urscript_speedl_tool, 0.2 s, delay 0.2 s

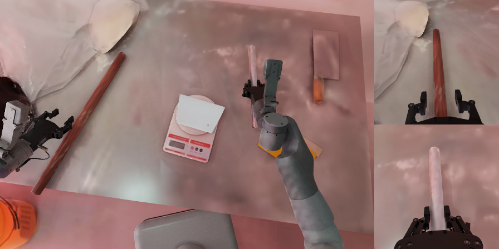R 221 803 381, 2 59 81, 100 0 -2, 24. L -370 748 247, 37 53 76, 90 0 -43, 47. Camera 877, 0 96 29, 100 0 0

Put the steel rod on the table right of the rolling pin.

speedl(in_tool([-0.006, -0.059, -0.008, 0.01, 0.00, -0.02]), a=5) # right
rq_move(255) # right
speedl(in_tool([0.000, 0.000, 0.000, 0.00, 0.00, 0.00]), a=5) # left
rq_move(80) # left
